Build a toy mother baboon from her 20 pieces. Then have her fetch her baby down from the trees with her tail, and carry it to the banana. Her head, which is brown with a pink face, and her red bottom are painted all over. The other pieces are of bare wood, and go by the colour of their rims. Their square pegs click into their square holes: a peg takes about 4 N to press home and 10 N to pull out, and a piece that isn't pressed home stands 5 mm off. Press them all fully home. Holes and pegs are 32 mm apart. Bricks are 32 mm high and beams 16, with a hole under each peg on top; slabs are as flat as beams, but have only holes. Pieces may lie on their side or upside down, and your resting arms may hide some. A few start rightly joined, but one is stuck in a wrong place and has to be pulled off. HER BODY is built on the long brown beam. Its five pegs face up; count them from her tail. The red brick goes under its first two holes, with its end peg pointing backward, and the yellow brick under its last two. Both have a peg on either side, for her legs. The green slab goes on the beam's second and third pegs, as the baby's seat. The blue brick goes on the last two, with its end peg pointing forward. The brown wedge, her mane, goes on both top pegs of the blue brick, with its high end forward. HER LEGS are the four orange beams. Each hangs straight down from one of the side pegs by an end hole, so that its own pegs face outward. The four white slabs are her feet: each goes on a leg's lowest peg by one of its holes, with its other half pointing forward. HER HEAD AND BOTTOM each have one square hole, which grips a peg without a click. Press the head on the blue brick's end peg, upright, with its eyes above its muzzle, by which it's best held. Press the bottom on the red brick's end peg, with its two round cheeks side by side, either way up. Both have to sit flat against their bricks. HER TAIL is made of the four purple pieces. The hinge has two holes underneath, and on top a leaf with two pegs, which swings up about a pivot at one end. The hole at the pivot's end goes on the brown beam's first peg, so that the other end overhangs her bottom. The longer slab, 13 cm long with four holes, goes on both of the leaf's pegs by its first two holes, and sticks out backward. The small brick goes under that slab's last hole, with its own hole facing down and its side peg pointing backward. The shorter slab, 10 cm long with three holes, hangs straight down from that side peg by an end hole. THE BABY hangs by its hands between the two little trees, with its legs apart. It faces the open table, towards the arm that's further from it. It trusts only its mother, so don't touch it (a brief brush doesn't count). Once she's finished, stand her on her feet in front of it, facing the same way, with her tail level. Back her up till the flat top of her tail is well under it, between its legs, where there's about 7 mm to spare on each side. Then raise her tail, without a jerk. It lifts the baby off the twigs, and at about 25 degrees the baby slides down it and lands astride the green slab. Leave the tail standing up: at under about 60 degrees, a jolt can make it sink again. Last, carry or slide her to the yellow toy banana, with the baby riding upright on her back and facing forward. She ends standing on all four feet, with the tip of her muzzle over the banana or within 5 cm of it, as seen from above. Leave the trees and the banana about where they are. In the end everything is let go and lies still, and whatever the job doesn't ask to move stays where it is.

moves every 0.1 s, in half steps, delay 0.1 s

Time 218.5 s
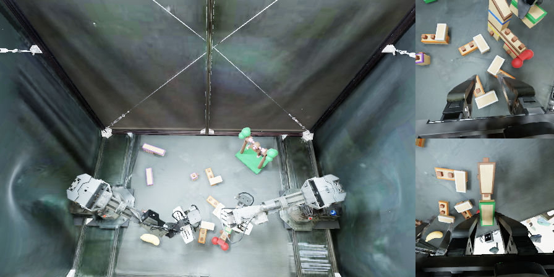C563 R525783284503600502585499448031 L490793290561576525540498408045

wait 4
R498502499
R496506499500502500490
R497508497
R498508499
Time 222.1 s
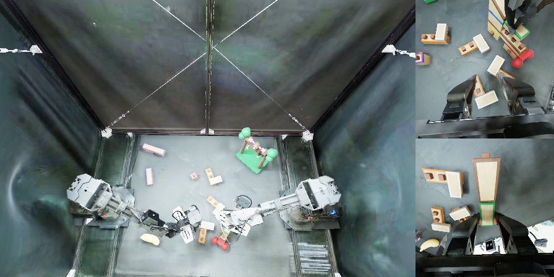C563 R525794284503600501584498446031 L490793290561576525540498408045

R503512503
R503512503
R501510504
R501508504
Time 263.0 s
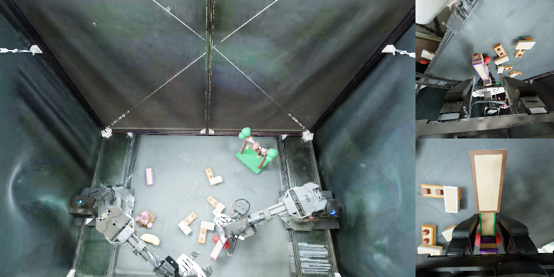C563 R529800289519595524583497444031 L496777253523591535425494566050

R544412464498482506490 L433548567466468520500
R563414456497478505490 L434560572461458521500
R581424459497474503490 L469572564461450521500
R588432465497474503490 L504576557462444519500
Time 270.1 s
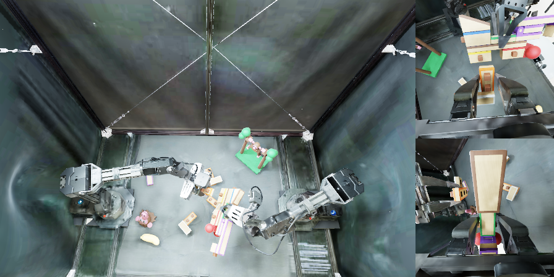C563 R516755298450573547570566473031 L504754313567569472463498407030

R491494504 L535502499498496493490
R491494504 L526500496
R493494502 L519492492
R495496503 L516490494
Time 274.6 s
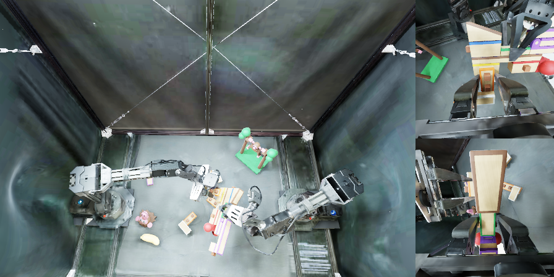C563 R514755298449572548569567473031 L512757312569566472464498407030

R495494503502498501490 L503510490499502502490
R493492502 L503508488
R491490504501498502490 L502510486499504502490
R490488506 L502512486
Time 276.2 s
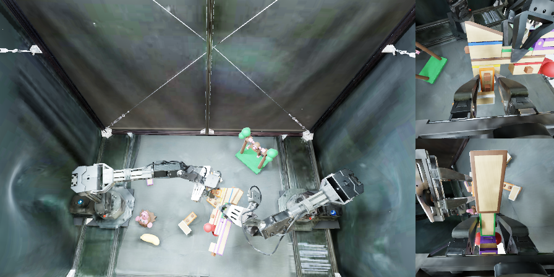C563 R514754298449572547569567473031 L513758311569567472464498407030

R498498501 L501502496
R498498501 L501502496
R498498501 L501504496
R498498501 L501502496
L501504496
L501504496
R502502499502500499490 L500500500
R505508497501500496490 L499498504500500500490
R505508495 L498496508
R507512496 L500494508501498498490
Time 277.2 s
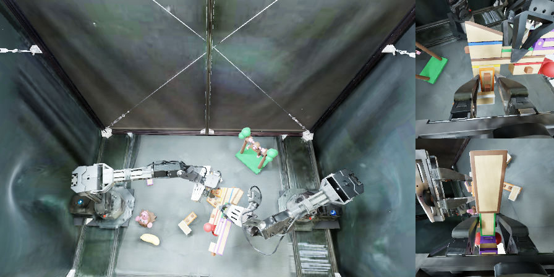C563 R514754298449571548569567473031 L513758312569566472464499407030

R507512496 L498496508
R505510495 L498498508
R507510496 L500496508
R507512496 L500496508
R507510496 L498496508
R507510496 L498498506
R505510495 L498496506
R505510495 L498498506
R505510495 L499498504
R506510493 L499498504
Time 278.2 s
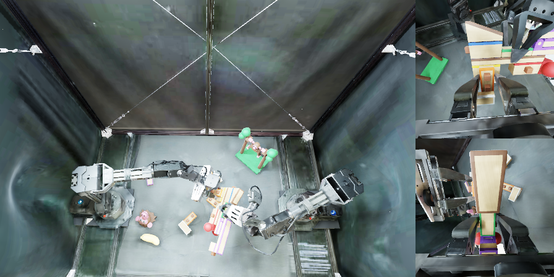C563 R515754299449571548569567474031 L513758312570566472464499407030

R503508495 L499496504
R503508495 L497496503
R503508495 L497496503
R503508495 L499496504500500500520
R503506495 L499498504500500500520
R503506495 L499496502500500500517
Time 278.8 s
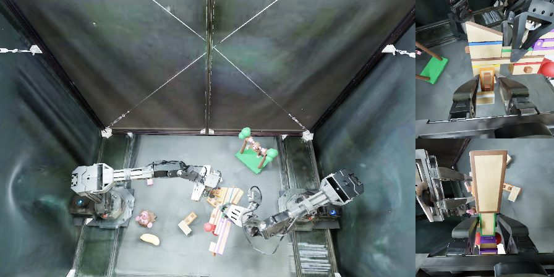C563 R516757297451573547570565472031 L513758313570566473465498406047

R495492505 L500498492
R494492509 L500500484
R494490509 L500500485
R494492507 L501500490
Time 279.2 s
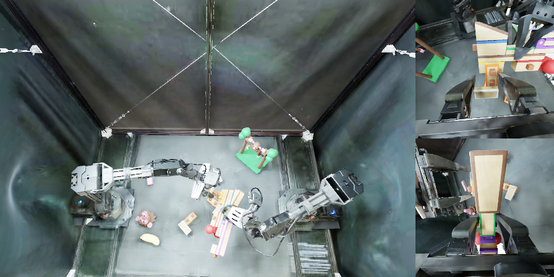C563 R516757297450573547570566473031 L513758313570566473465498406049

R497494505 L502498492
R497494503
R497494503 L498496501
R498494499 L493494502
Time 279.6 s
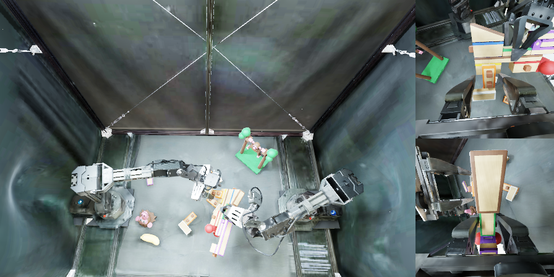C563 R516756297450572548570566473031 L513758313570566472464498407049

R498496499 L483486508
R498496499 L477478510
R498500499503496497490 L460476512503502503500
R500502500506492493490 L445478515507506504500
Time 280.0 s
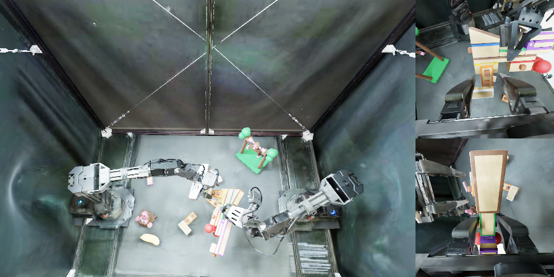C563 R515756297450572548571566475031 L508752313570566472463500407049

R500508500514480487490 L424498499514520510500
R498514499522472481490 L408520487523534514500
R498520499529464477490 L395548468532550519500
R498524499532458471490 L385568458538562522500
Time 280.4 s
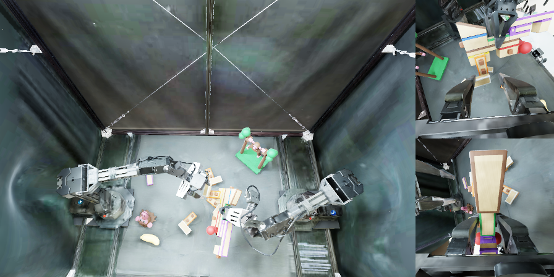C563 R514756297449571548579561494031 L495752311561573469446510416049

R502528501535456470490 L376580453537570524500
R502530501535454468490 L372582452535574524500
R503532503537454468490 L366580459533576525500
R503530503537456468490 L363580464528576526500
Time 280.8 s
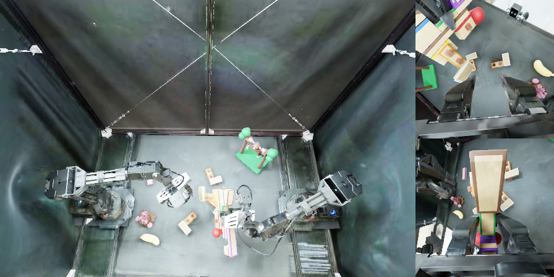C563 R513759296447570549585543530031 L472762304538586466414519453049

R503530503535456468490 L359576470526578525500
R505530503535456468490 L356574475524578527500
R505530503535454470490 L354572481520578528500
R505530505535456468490 L353572485515578529500
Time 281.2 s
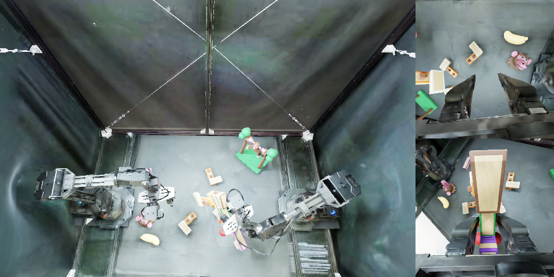C563 R513763296446568549577517562031 L448772300511595470401513503049

R505530505535456468490 L370572491511568528500
R505530505535456468490 L386570493508558527500
R505530505535456468490 L419566495505538522500
R505528503535456470490 L441560495502524517500
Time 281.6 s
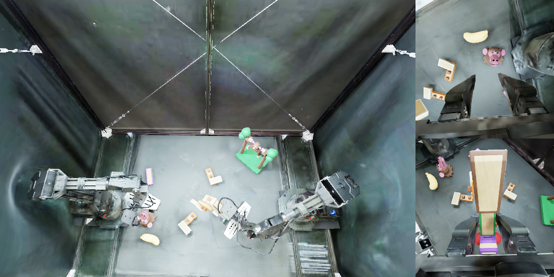C563 R513767295444568549556487582031 L430781299491597475408502539049

R507528506535456470490 L464548497500512515500
R505528503535456470490 L476538496499506512500
R505528503530460471490 L484528498499502510500
R507526504527466474490 L486522498499502510500
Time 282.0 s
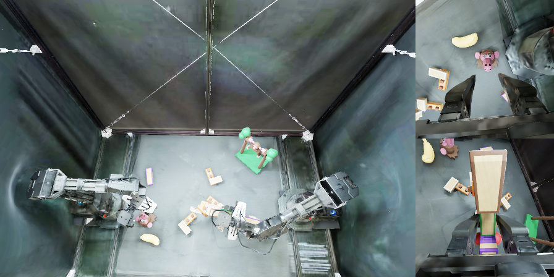C563 R513771295443567547523458588031 L427785299489597476410500543049

R507522504520476480490 L486520498499502510500
R507518504514484487490 L484520498499502510500
R508514502506492493490 L484520498499502512500
R508512502 L490516499500502508500
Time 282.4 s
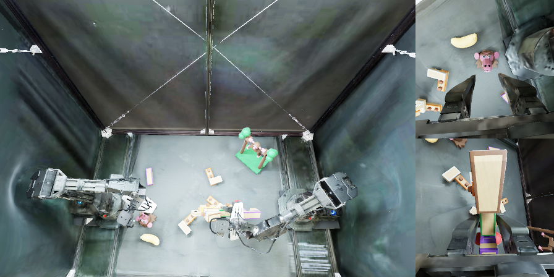C563 R514772296442567547512450586031 L426786299487596476410499543049

R508512502 L494510500
R508512502 L496506499
R508512502
R506508502
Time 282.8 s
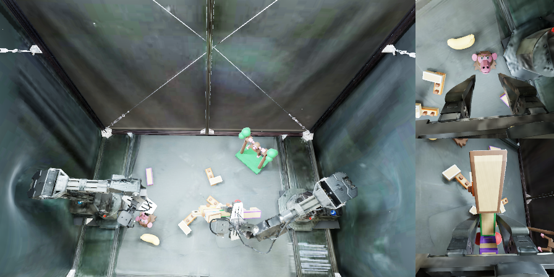C563 R514773296443567547511450586031 L425787299485596476410497544049

R502504501
hold
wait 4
L499520498
L499538496
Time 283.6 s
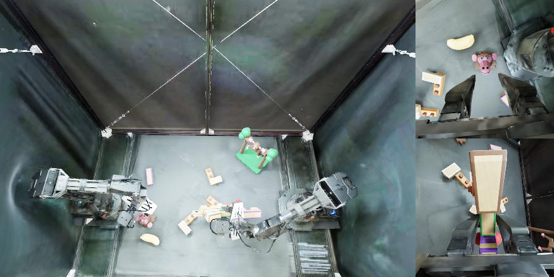C563 R514773296443567547511450586031 L425788298485596477410496544049

L498550493
L498552491
L498548491
L498544491
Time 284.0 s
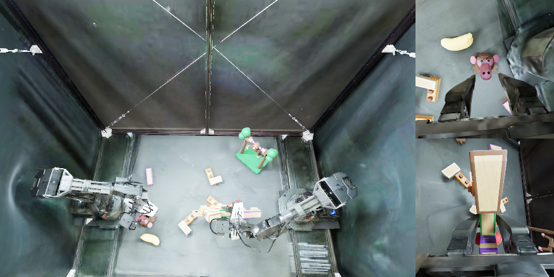C563 R514773296443567547511450586031 L425797297484596477410496544049

L497532495
L497522495
L499510498
hold
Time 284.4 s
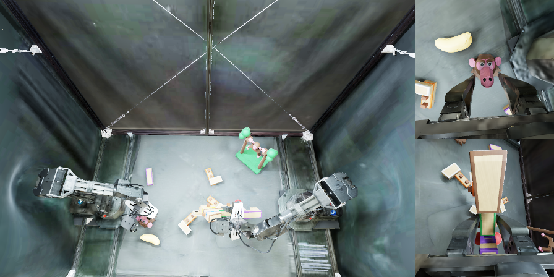C563 R514773296443567547511450586031 L425802296485596477410496544049

hold
hold
L500500500498500499460
L500500500498500499460
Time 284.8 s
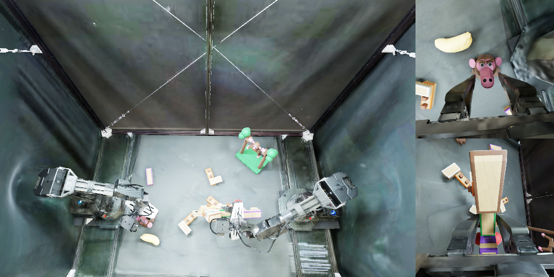C563 R514773296443567547511450586031 L425802296485596476411497545032

L500500500500500500464
L500500500500498500472
R501500498 L500500500500498500472
L500500500500500500472
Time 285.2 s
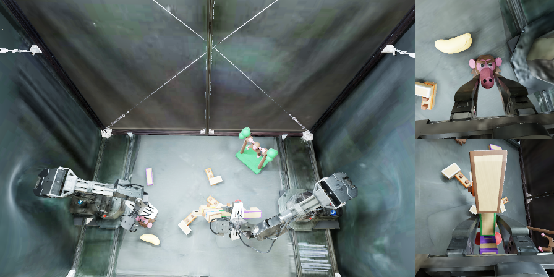C563 R514773296443567547511450586031 L425802296485596476411497545029

L500494500
L500488500
L504470501
L508450502
L519420505500496494490
L529400508498494491490
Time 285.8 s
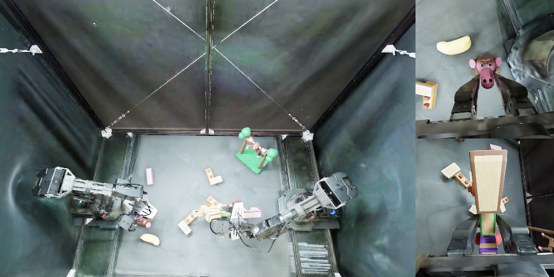C563 R515773296443567547511450586031 L425793296484596475410496544029

L550404497495488480490
L568414485492482469490
L597440459485470455490
L619458440478460443490
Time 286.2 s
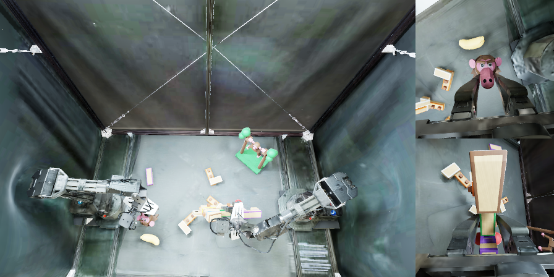C563 R515773296443567547511450586031 L434783294500595470406510534029

L628462428469454436490
L624462427463448437490
L613452440458442439490
L601442452455442443490
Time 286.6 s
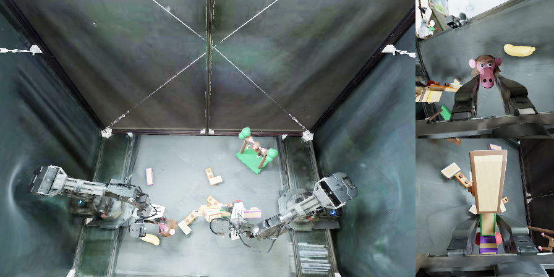C563 R515773296443567547511450586031 L459777280549577459414551493029

L586432473452440446490
L573428490450438448490
L553424512447438449490
L540420527447440449490
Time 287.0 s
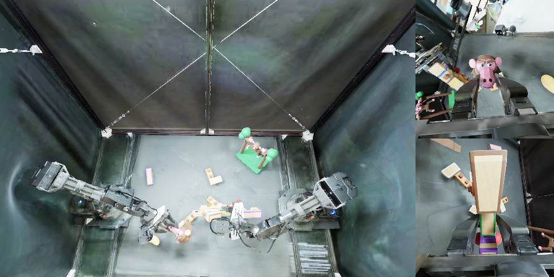C563 R515773296443567547511450586031 L470768277579549464439563452029

L527424546450442452490
L518432558452444454490
L516448556463454461490
L521460547473466468490
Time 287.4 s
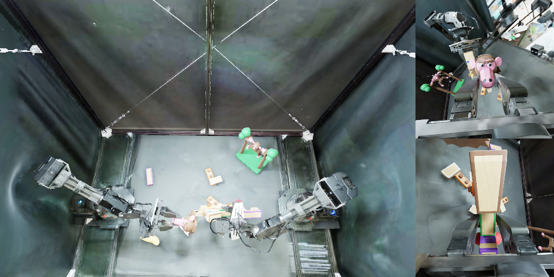C563 R515773296443567547511450586031 L475757287598516487480553418029

L528480528487480480490
L533492515493492488490
L529494508498496493490
L522488502
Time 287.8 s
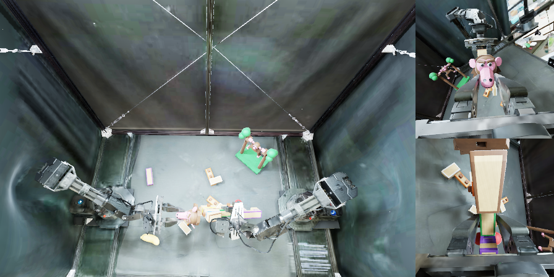C563 R515773296443567547511450586031 L479759290599512493488550414029

L516480496500500494490
L513476497498502491490
L511476497498502491490
L509476498500500494490
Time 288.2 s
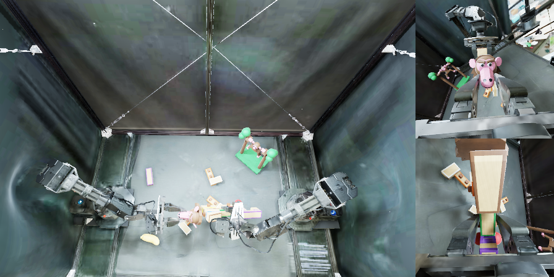C563 R515773296443567547511450586031 L480759290599512492487550414029

L507478498500500494490
L507478496500500494490
L505480495
L503486497
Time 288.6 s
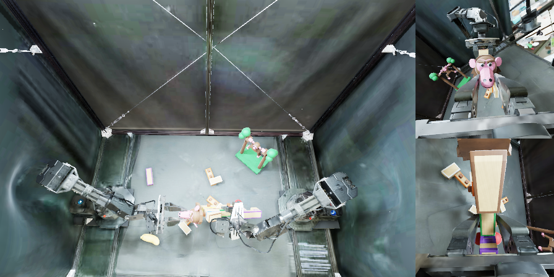C563 R515773296443567547511450586031 L481757290599510493489550414029

L502492499
L501496498
hold
hold
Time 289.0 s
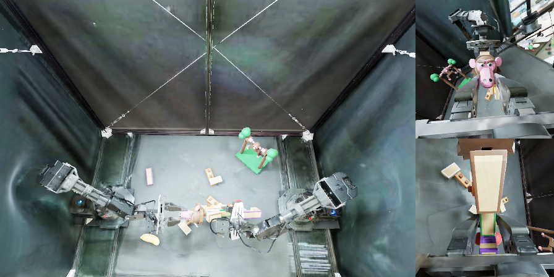C563 R514773296443567547511450586031 L481756290599509493489550414029

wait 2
L504498499
L508498500501500504490
L508500500
L508504502
L505506503
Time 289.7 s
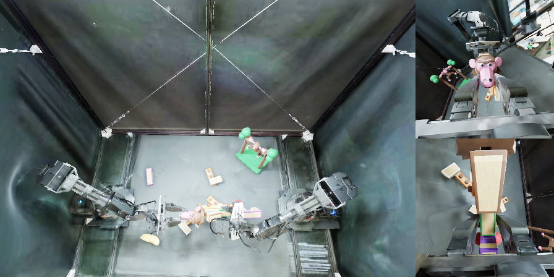C563 R514773296443567547511450586031 L482756289599510492488551415029

L507508506
L507506506
L507506506
L507508506
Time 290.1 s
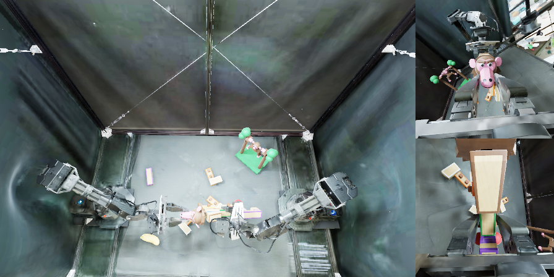C563 R514773296443567547511450586031 L483756289599510492488551415029

L507508506
L507506506
L507506504
L507508504
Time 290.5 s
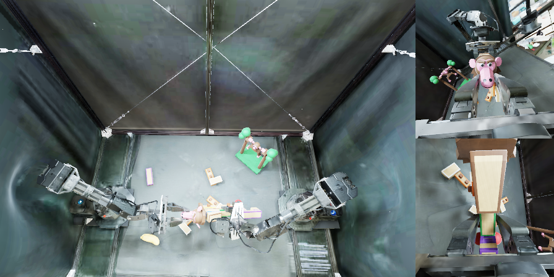C563 R514773296443567547511450586031 L484756289599511492488551415029

L507508506
L505504505
L504504507
L503504505
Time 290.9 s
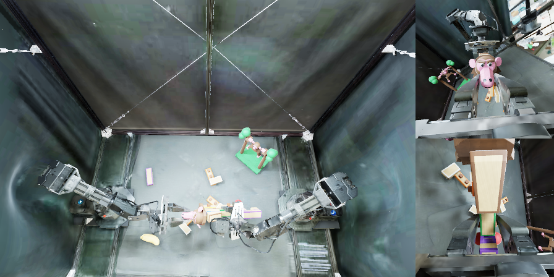C563 R515773296443568547512450586031 L484757289599511492488551415029

L502504507
L502504507
L503502505
L501502504
L501504504
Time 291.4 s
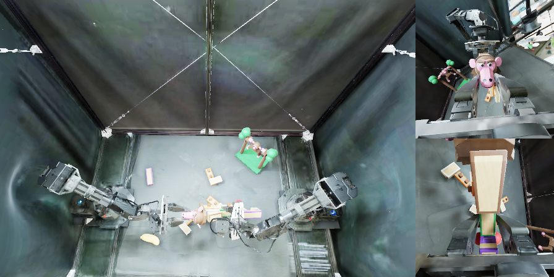C563 R515774296444568547512450586031 L484757290599511493488550414029

L498500501
L492498500
L490496499
L487496501
L483496502
L485498500
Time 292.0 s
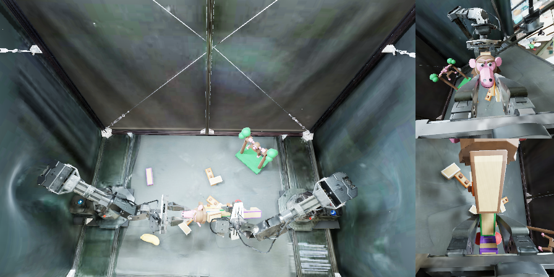C563 R514773296443567547511450586031 L484755290599511494489550414029

L486504498
L490506499
L490508499
L490508499
L490506499
